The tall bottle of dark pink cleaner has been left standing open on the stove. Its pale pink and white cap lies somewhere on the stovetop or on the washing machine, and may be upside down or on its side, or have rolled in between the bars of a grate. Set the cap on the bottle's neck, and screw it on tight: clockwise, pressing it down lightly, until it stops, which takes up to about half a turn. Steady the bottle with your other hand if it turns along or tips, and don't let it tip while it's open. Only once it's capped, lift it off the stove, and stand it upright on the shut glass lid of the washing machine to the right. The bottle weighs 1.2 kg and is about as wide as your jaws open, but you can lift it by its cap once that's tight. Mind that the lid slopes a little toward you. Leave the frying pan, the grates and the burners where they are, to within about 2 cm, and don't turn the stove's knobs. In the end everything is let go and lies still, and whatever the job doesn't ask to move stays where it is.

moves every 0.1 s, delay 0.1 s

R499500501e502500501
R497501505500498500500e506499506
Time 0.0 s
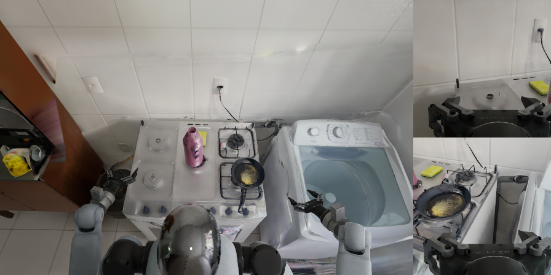C556 R609756345469557576593502537102e605721207 L411753382528527592596496472102e393762227

R494502512499496500500e514499512
R491503518499494500500e521498519
R487503523499492500500e525497525
R484504527498491499500e529495532
R481505532498489499500e532493539
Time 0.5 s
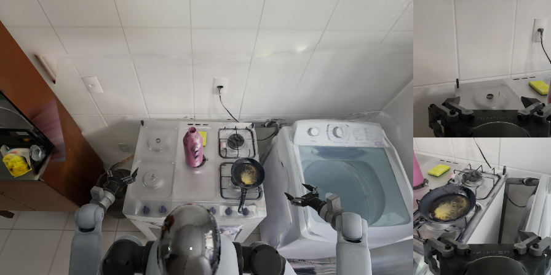C556 R603757355461559571588503547102e614719217 L411753382528527592596496472102e393762227

R478506535498488498500e533491545
R474507537497487497500e533489552
R470507539496486496500e531486558
R468508540496486495500e528482564
R466508540496485493500e523479568
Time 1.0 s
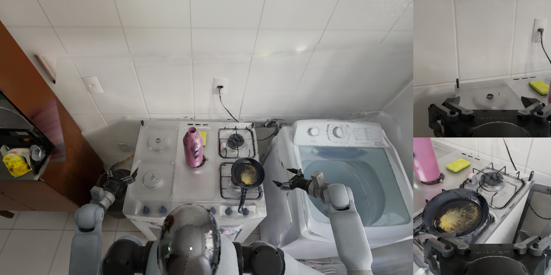C556 R590760374449565556575501566102e629712244 L411753382528527592596496472102e393762227

R463508539496485492500e517476572
R461508539496485491500e511472574
R460510537496485490500e503470576
R459510536496485488500e495467577
R462508535497485486500e487464575
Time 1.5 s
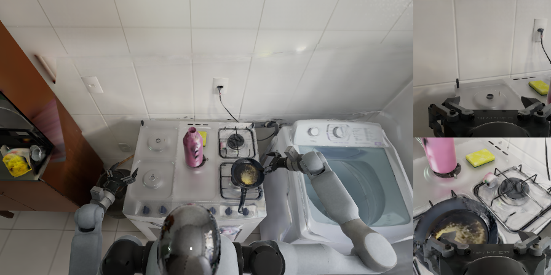C556 R570765392449577537554496584102e633699280 L411753382528527592596496472102e393762227

R462506534498486486500e479464572
R463507531498487486500e472464567
R463505529499487485500e466464562
R465503528500488484500e461465556
R468502526501488484500e457467550
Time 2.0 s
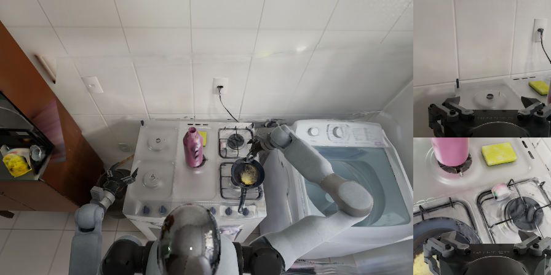C556 R551767408463590524530487595102e620681313 L411753382528527592596496472102e393762227

R471501524502489485500e455469543
R472500522503491486500e455472536
R474498521503492486500e455475531
R476498518502492487500e457479526
R480497516503493489500e461482520
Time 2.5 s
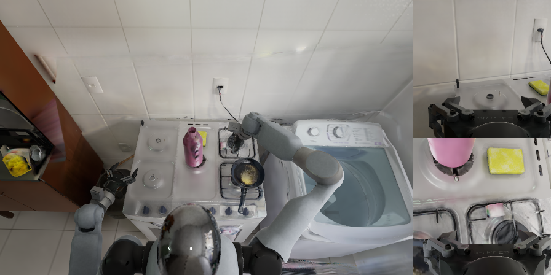C556 R537767419483596523509478597102e599668332 L411753382528527592596496472102e393762227

R483497514503494491500e466485514
R487497511502496493500e473488511
R490497508502497495500e480492507
R495498504501498497500e488495504
R498499502e495498501
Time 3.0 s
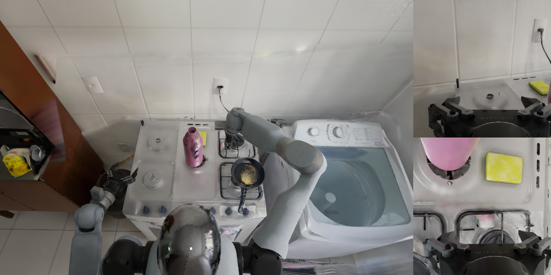C556 R531766424492596526499474597102e586662338 L411753382528527592596496472102e393762227

hold
hold
hold
hold
R500508501500501499460 L514495505501506499500
R500515503500501498460 L528491510502512499500
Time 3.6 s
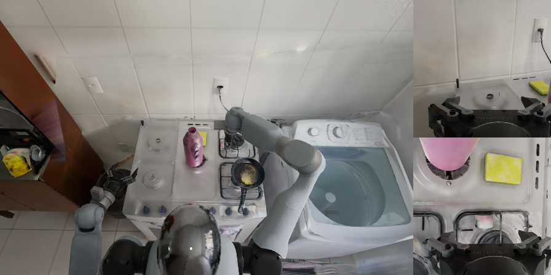C556 R531766424492596526499474596093e584662339 L413752383531526591595496469102e390761229

R500517503500501498465 L529490512502512499500e465482518
R500517504501501498484e485498506 L528491511502512498500e462476519
R500518505501501498495e482498507 L530493511501513499500
R502517504500501497500 L527494511501512499500
R501517505500501497500 L528490511502512498500
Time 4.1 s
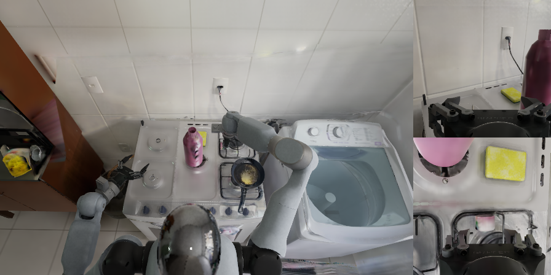C556 R530775426496596527500473596058e579663342 L429746388552522582585496447102e375754240

R500518505 L530491512501513498500e470478532
R500517504500500498500 L528491512502512499500e470474532
R501515504e489503506 L526493512502512499500
R500515504501501499500e488502505 L530492511501513498500
R501513504 L526491512501512499500
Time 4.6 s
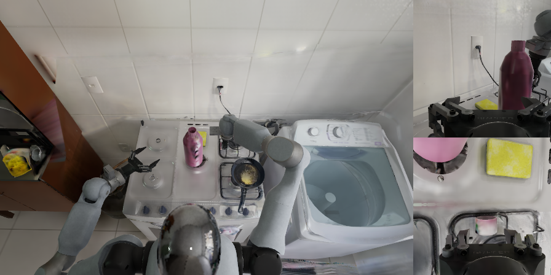C556 R530783428499596527500473596058e575666345 L445741393571517568570495429102e364746258

R501513503 L527491512502512499500
R501512504 L529491513502513498500
R500511503 L526492512501512499500
R500510503 L526492513501512499500
R500510503 L529490513502513498500
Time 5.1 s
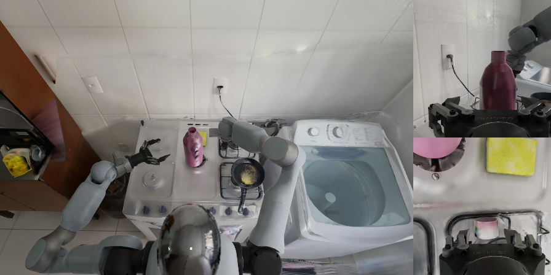C556 R530788430500596527500473596058e573669347 L460736398586513550551496414102e360741278

R501509503e493503504 L526492513502511498500
R501507503e493502503 L522495513501507499500
R501505502 L519497511501504500500
R500504502 L517498508501503500500
R500504501 L514499506500503499500
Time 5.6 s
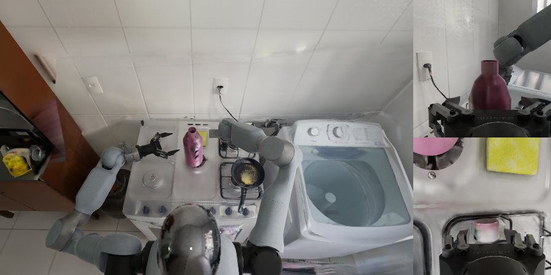C556 R530792431500596527500473596058e571670348 L472733404592511539539498408102e366747295

R500503501 L511499505
R500503501 L508499504500502500500
R500503501 L507499503
R500502501 L505499503
R500502501 L505500502
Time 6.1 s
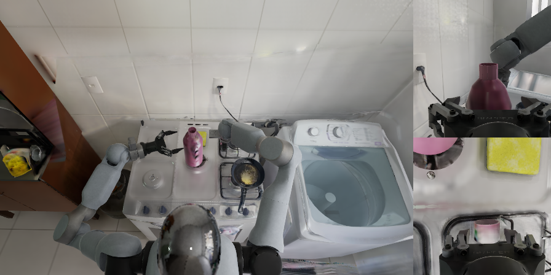C556 R530793431500596527500473596058e571671349 L476733405593510536536497407102e369749300

L503500502
R500503501 L502500501
R500505502
R500506502
R500504501
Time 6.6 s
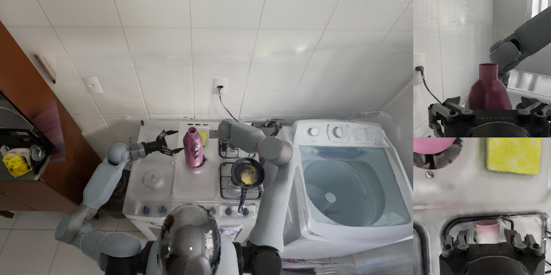C556 R530794431500596527500473596058e570672349 L477733405593510536536497407102e370750301

hold
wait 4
L510502505
L519504509
R500501500 L521504508
L511502505
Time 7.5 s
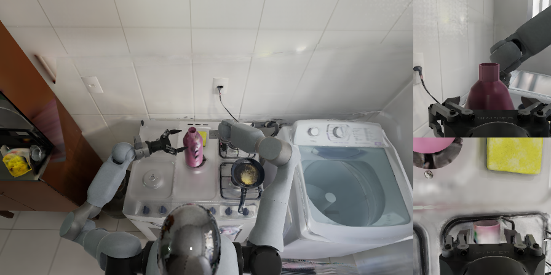C556 R530795432500596528500472596058e570673350 L483734408593510536536497407102e373752304

R500501500 L508501504
L509502505
R500501501 L510502503
L507502503
L506501503
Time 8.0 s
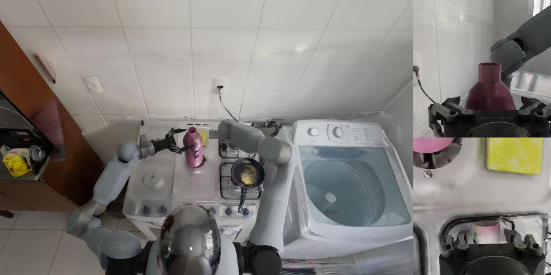C556 R530795432500596528500472596058e570673350 L488735410593510536536497407102e376754307

L505501503
L504501502e499496505
L504501502e499495504
L504501502
L503501502
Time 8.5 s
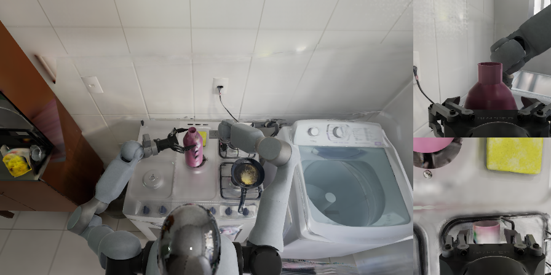C556 R530795432500596528500472596058e570673350 L490735411593510536536497407102e377754309

R500501500500500499460 L502500501500501500460
R500501500500500499460 L500500501500501500460
R500500500500500500460 L500500500500500499460
R501500500500500500460 L500500500500500500460
R501500500500500500460 L500500500500500500460
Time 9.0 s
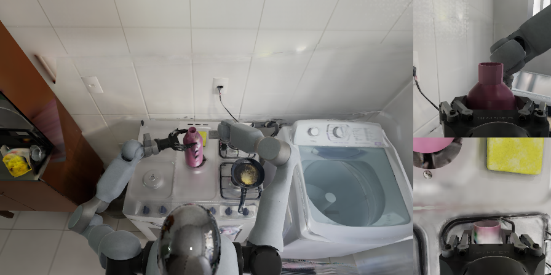C556 R530795432500596528500472596045e570673350 L491735411593510535536497407081e377754310

R500500500500500500460 L500500500500500500460
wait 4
R500491500
R500482500
R500470501
R499464501502498500490
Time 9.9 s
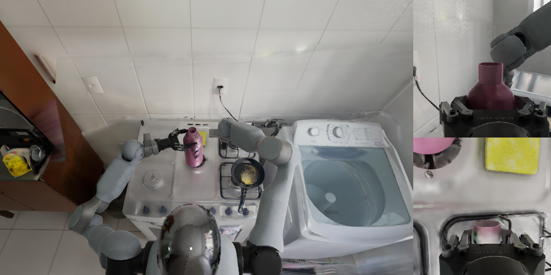C556 R531789432500596527500473596045e571669348 L491735411593510535536497407081e377754310

R498468502507492500490
R498476500511486500490
R498482496511484500490
R499483495511484500490
R499482496511485500490
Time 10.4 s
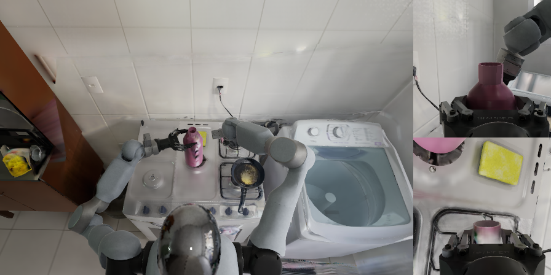C556 R530777433493590544478456587045e578660340 L491735411593510535536497407081e377754310

R499482496511485500490
R498482497511485501490
R498482496511485501490
R499482496512485501490
R498482496512485501490
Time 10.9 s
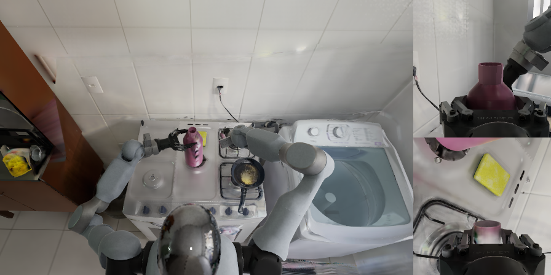C556 R530767433477578558456438565045e589656332 L491735411593510535536497407081e377754310

R498483495511485501490
R498482496512485501490
R499481496512486502490e522503484
R498482495511486502490
R497481496512486502490
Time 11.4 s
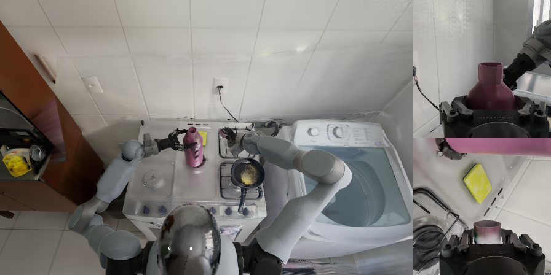C556 R529758432458564565443426536045e598656324 L491735411593510535536497407081e377754310

R497481496513486502490
R498482496512486502490
R498481496512486502490
R498479497513487502490
R498480497513487503490
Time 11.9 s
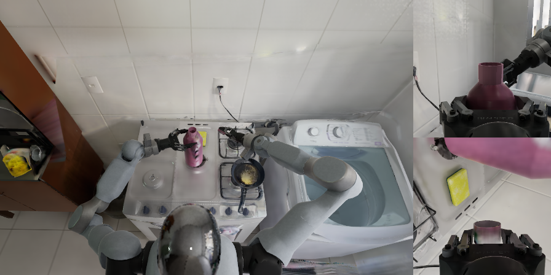C556 R526748431439546564440420501045e605659320 L491735411593510535536497407081e377754310

R496481497513486503490
R497482497513487502490
R496481496513487502490
R496481496513487502490
R495481496513488503490
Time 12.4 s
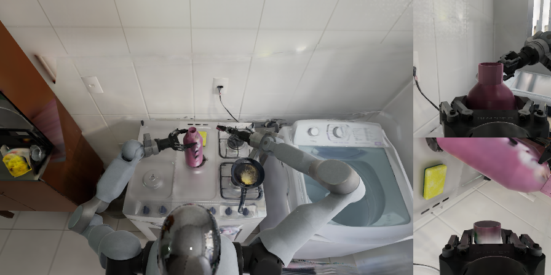C556 R523738428421529554448422466045e609663319 L491735411593510535536497407081e377754310

R493480496514488503490
R492481496514487502490
R492481496514487502490
R490481495515488502490
R489482494515488502490
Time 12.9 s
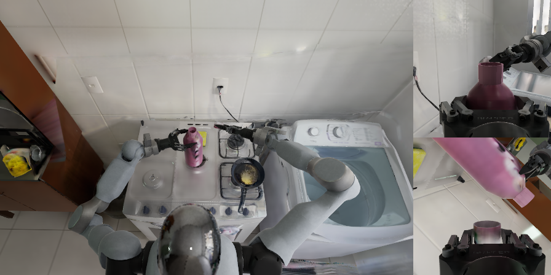C556 R518728425409513539463433436045e608668323 L491735411593510535536497407081e377754310

R488483493515487502490
R487483494515488502490
R485484494515488502490
R484484493515488502490
R483486493515488501490
